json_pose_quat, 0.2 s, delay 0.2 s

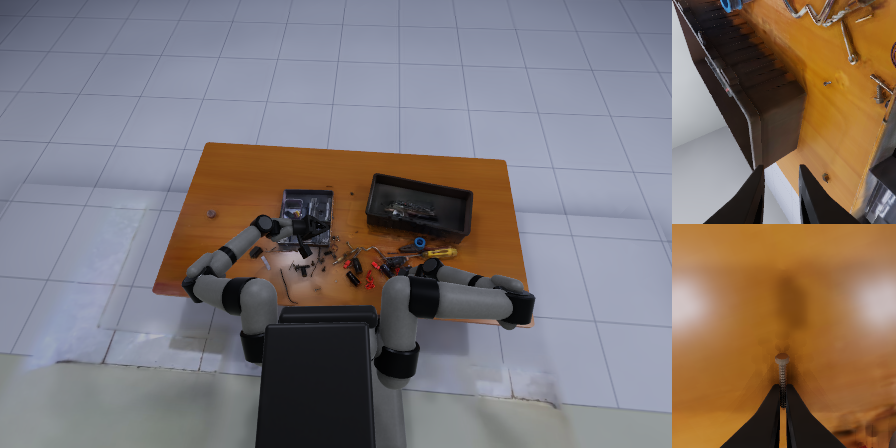R 248 -264 12, 0 0 -100, 42 91 0, 3. L 445 35 134, 21 -85 -48, 9 50 -86, 18. Camera -160 -28 1261, 48 2 -87, -1 -100 -2
{"right": {"position": [0.248, -0.264, 0.012], "rotation": [0.002, -0.214, -0.977, 0.000], "gripper": 0.003}, "left": {"position": [0.445, 0.035, 0.134], "rotation": [0.112, -0.014, 0.860, -0.497], "gripper": 0.018}}

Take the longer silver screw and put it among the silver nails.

{"right": {"position": [0.250, -0.260, 0.028], "rotation": [0.002, -0.210, -0.978, -0.010], "gripper": 0.000}}
